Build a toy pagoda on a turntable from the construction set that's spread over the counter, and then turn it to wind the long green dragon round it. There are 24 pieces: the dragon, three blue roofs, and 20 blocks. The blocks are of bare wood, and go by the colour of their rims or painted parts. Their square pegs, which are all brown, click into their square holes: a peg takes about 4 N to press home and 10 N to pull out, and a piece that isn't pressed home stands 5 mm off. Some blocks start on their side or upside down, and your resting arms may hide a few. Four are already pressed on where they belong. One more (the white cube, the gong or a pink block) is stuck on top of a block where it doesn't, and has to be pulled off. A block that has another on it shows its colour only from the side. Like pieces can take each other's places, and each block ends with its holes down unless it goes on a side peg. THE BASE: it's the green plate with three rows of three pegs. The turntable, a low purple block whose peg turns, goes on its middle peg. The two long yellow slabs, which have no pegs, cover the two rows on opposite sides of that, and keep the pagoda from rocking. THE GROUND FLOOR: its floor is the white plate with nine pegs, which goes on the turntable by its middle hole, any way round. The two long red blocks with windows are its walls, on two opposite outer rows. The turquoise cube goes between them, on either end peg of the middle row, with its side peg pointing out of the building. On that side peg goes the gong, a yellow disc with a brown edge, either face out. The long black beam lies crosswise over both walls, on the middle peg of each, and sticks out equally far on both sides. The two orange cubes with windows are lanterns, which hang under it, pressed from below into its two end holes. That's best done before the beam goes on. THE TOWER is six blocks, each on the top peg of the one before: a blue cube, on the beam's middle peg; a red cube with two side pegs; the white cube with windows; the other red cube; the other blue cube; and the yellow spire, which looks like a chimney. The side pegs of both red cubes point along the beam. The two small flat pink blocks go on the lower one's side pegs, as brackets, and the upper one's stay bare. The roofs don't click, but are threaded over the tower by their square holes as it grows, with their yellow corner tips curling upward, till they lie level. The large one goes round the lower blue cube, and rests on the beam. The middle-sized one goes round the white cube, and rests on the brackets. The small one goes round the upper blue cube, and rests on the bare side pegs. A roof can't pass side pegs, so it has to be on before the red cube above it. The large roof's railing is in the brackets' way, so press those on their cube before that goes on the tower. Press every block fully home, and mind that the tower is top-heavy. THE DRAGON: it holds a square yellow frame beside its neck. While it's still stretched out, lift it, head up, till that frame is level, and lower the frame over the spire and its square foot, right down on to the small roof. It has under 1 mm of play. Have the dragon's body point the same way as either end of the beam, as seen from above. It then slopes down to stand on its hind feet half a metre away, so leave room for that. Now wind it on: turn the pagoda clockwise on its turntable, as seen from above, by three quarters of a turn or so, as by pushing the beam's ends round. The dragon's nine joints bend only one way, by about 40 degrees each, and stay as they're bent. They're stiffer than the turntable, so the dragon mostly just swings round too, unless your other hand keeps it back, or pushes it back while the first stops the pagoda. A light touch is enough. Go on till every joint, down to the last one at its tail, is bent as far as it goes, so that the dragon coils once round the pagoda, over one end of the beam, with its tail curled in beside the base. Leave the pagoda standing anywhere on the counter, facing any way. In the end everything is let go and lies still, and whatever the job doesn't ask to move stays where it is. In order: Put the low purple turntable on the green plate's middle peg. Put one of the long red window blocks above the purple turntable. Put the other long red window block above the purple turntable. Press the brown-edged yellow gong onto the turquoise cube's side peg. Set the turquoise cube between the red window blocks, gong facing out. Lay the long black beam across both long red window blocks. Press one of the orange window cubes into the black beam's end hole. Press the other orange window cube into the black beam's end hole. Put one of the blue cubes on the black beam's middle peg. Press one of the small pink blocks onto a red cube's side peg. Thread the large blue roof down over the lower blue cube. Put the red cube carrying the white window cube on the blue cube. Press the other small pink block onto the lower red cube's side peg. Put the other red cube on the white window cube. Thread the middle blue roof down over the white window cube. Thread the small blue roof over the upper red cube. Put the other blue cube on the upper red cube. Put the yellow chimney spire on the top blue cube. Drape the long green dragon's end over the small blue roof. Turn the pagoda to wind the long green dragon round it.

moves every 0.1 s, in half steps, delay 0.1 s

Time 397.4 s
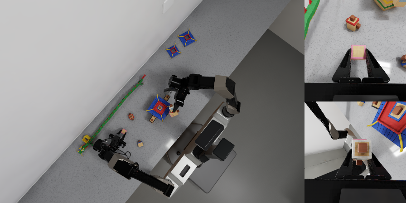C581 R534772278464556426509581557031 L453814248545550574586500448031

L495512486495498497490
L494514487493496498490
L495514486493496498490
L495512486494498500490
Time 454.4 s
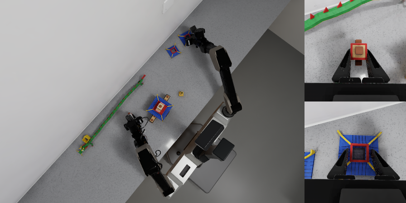C581 R570820430461564566587501550041 L463813275464564568588500547031

R500500500500500500460 L504502499
R500500500500502500460 L504502502
R500500500500500500460 L504500502
R499480499 L506500500
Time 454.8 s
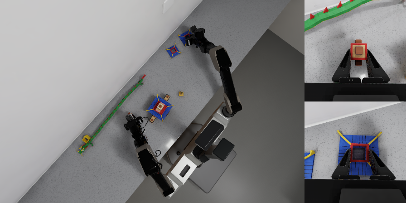C581 R570820430462564567587501549041 L463813275464564568588500547031

R499460499 L506500500
R500446500 L504502499
R498434504 L504502499
R498454504 L506502500
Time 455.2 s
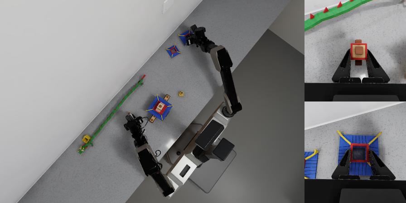C581 R570814429462565566587501549041 L463813275464564568588500547031

R498476504 L504500502
R500496500 L504500502
L504502499
L504502499
